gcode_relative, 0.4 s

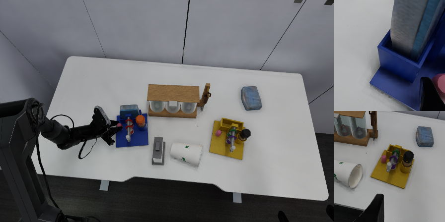R 98 -278 365, 81 13 -58, 19 -98 5, 100. L 372 255 50, 49 -59 -64, -76 -65 1, 21. Camera 83 24 858, 42 4 -91, 9 -100 0

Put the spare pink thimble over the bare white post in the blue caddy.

T2 G91 G1 X0.2 Y0.1 Z-8.4 A0.0 B0.0 C0.0 S15.8
